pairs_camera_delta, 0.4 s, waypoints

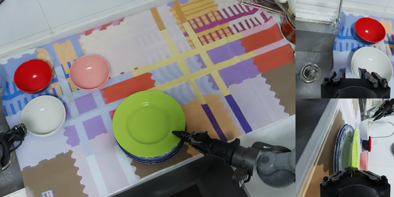R 81 105 1013, -84 -26 48, -29 -53 -79, 4. L -376 87 969, -6 -19 98, 90 -43 -3, 34. Camera 1004, 0 -43 -90

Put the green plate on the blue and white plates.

R: position x=-1 y=+1 z=-2 rotation rx=-3.4 ry=+5.7 rz=-2.7 grip=+11 | L: position x=+0 y=+0 z=+0 grip=+1
